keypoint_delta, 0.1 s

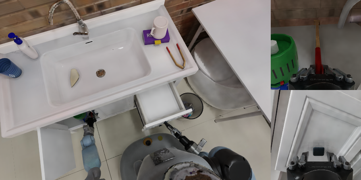R 196 990 86, -68 15 71, 34 93 12, 50. L -377 1314 219, -12 53 84, 99 0 14, 18. Camera 1339, 0 95 30, 100 0 0

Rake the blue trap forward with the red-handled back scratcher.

R500500500498496499502504500 L501509499483502497518502502
